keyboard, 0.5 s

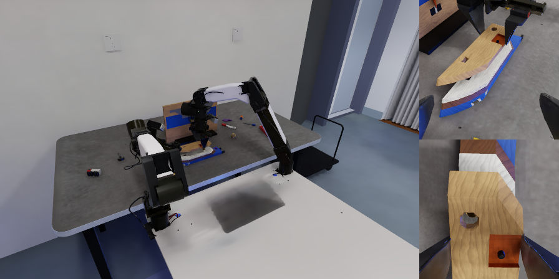R -44 585 989, 1 100 1, 50 0 -86, 54. L -159 496 814, 43 48 76, 87 0 -49, 88. Camera 666, 0 49 87, 100 0 0

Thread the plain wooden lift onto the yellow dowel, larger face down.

R> f9 x41
